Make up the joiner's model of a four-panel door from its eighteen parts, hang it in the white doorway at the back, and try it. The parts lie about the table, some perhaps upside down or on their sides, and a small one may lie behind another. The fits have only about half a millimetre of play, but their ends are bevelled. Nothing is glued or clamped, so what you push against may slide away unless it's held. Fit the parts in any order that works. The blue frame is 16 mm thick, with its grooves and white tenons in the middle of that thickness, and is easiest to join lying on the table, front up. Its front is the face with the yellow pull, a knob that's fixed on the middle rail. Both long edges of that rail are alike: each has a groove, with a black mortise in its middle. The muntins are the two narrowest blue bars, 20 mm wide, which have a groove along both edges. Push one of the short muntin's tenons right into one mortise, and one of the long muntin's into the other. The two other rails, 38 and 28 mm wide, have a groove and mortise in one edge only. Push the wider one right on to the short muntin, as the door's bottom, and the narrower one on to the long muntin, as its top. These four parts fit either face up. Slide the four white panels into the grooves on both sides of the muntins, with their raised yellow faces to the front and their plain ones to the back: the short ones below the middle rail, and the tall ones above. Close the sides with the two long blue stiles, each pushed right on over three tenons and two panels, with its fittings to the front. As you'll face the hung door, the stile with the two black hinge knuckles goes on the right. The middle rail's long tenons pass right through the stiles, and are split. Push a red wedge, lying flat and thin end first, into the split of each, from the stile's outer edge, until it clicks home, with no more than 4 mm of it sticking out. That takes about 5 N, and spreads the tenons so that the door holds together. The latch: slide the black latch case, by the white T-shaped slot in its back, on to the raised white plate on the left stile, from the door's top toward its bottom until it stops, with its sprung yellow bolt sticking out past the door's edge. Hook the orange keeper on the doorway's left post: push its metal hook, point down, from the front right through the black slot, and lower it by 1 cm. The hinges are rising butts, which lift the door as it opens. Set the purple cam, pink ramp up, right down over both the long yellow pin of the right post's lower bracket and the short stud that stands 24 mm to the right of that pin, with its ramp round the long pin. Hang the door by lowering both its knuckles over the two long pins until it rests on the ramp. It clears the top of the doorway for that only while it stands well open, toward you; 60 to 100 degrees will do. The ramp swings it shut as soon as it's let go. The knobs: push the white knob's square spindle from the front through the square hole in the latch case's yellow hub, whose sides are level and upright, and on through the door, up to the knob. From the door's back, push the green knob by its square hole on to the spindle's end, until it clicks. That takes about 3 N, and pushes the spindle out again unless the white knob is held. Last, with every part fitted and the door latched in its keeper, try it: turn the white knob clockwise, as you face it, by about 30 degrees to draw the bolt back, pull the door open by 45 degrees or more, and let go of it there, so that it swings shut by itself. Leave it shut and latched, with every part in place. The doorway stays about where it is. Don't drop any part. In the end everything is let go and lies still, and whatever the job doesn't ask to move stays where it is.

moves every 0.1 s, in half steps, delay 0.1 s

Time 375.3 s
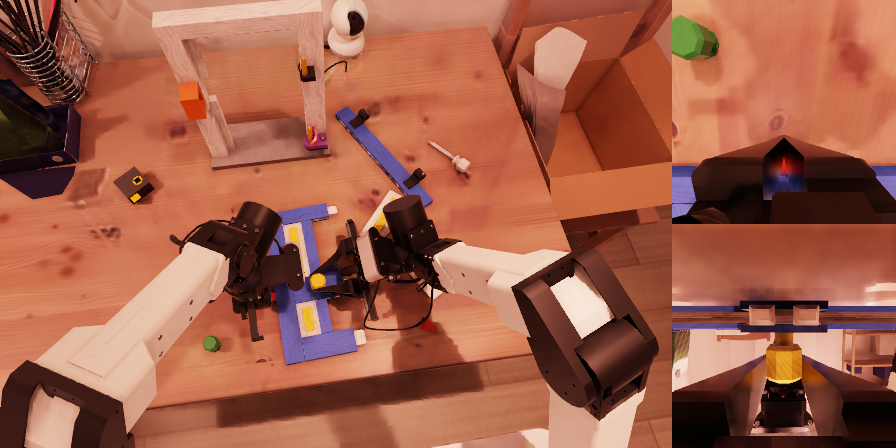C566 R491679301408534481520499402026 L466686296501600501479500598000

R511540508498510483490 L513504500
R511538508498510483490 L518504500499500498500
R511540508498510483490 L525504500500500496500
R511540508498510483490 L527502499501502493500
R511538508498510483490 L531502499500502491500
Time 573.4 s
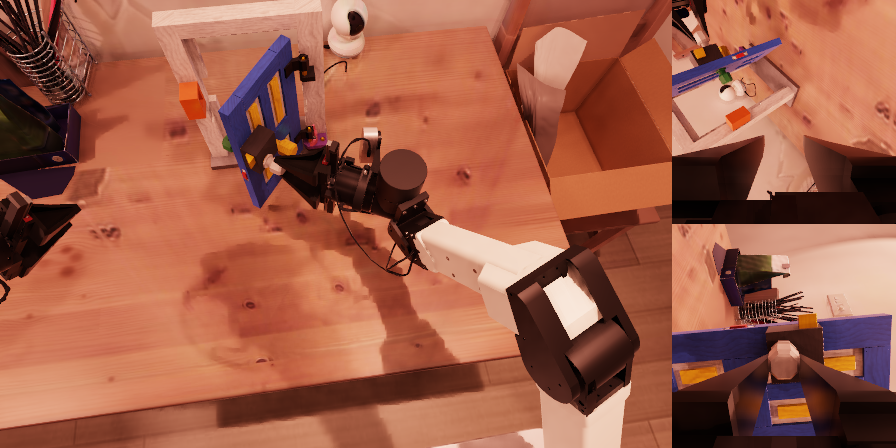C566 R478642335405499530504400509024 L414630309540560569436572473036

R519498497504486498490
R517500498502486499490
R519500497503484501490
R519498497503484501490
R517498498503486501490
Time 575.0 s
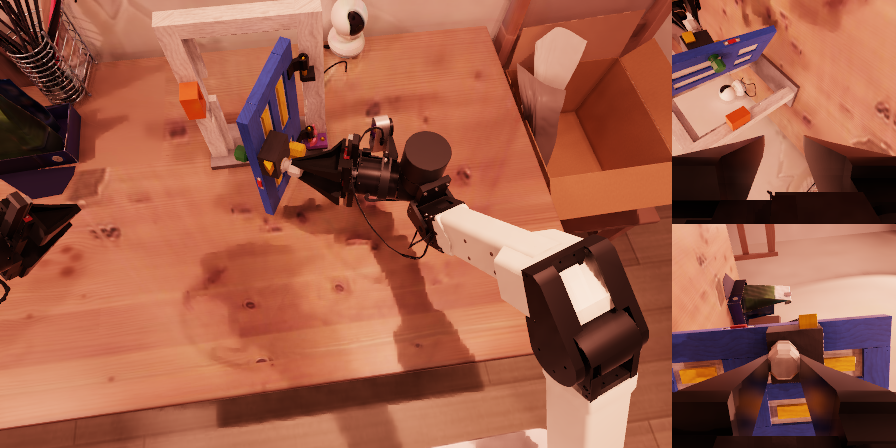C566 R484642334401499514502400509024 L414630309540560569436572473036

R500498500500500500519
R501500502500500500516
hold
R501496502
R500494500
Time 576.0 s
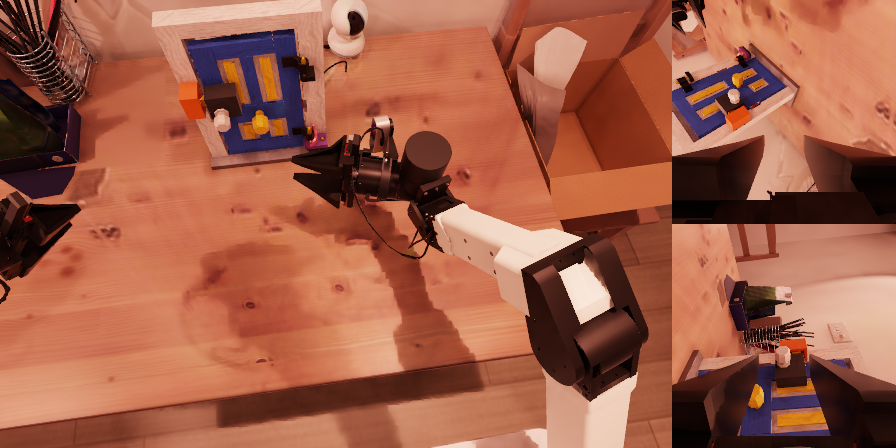C566 R485642334401499514502400509041 L414630309540560569436572473036

R569492484
R561492486
R547496486
R525498487
R522498491
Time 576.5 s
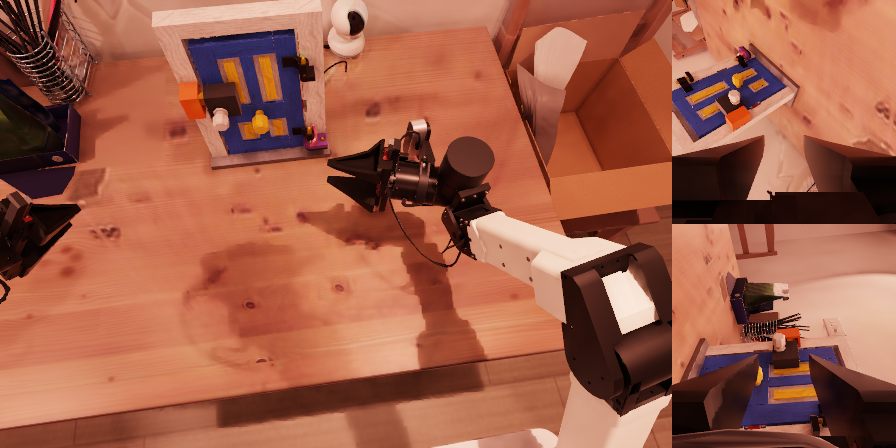C566 R498640332401499515502400509041 L414630309540560569436572473036

R521498489
R524496490
R521498493
R517498493
R516500492
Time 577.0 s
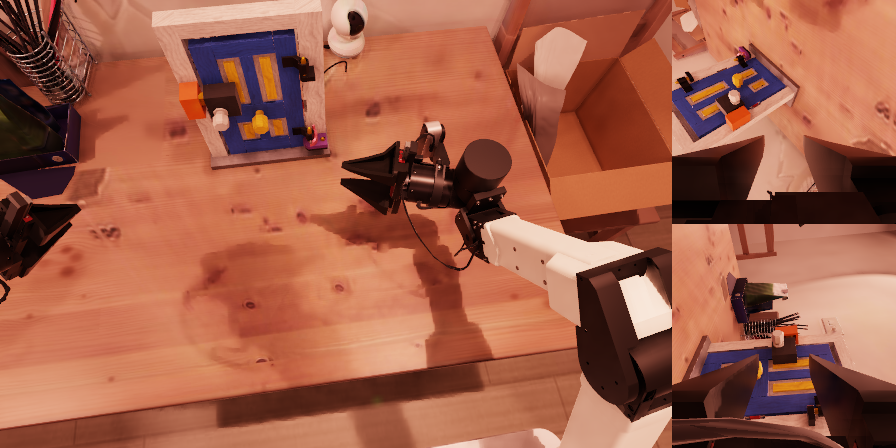C566 R503640330401499515503400509041 L414630309540560569436572473036

R516498492
R516498492
R511498494
R504500495
hold
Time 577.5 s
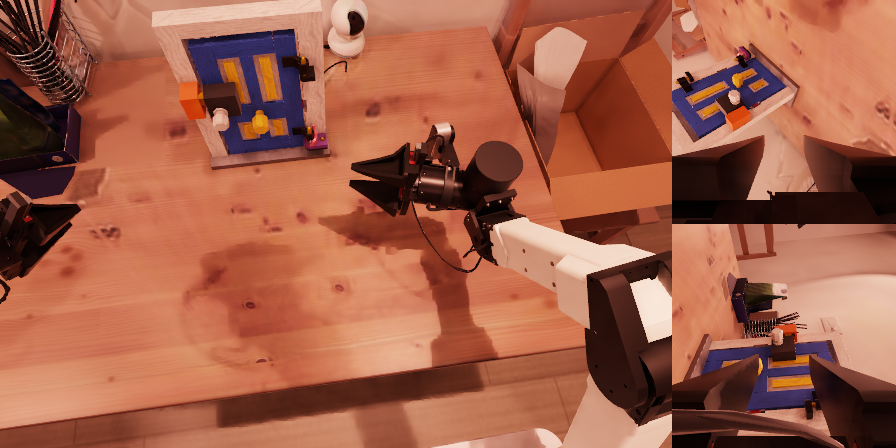C566 R506639330401499515503400508041 L414630309540560569436572473036

hold
hold
hold
hold
hold
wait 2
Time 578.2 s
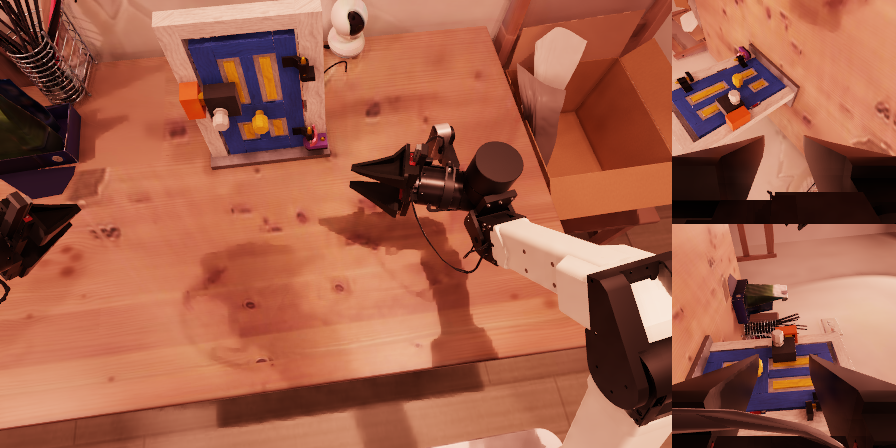C566 R506639329401499514503400509041 L414630309540560569436572473036

hold
hold
hold
hold
hold
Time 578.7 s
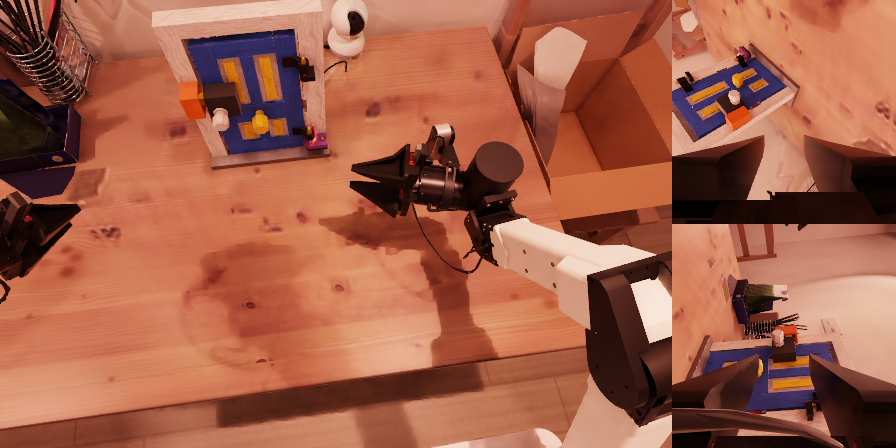C566 R506639329401499514503400509041 L414630309540560569436572473036

hold
hold
hold
hold
hold
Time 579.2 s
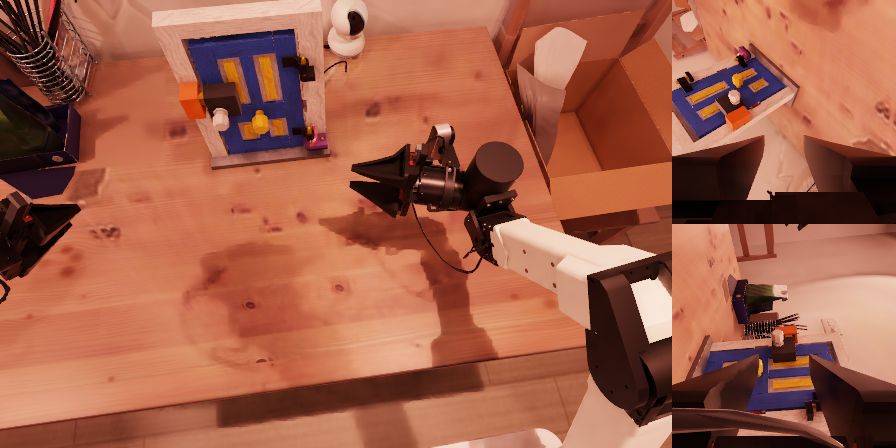C566 R506639329401499514503400509041 L414630309540560569436572473036

done
